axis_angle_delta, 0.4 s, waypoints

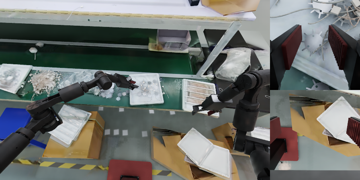R 441 -432 137, 0 0 -100, 2 -100 0, 86. L 691 -16 39, 35 -54 -76, -85 -53 -2, 38. Camera 164 -44 862, 50 3 -86, 6 -100 0

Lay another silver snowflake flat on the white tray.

right position: 0.0 0.0 0.0; rotation: -0.32 -0.86 0.40 0.1
left position: -0.2 0.3 0.6; rotation: 0.93 -0.07 0.36 0.3; gripper: 3.9
